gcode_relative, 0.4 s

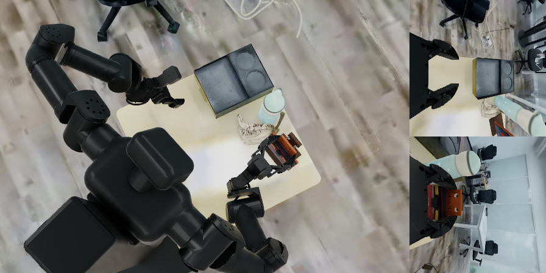R 453 -199 165, 97 -15 -20, -15 -99 0, 80. L 331 241 133, 49 -18 -86, -34 -94 0, 75. Camera 9 -213 1981, 14 14 -98, 69 -72 0

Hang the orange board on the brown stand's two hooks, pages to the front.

T1 G91 G1 X9.8 Y-1.7 Z-3.8 A0.0 B0.0 C0.0 S66.8
T2 G91 G1 X0.0 Y0.0 Z0.0 A0.0 B0.0 C0.0 S75.7
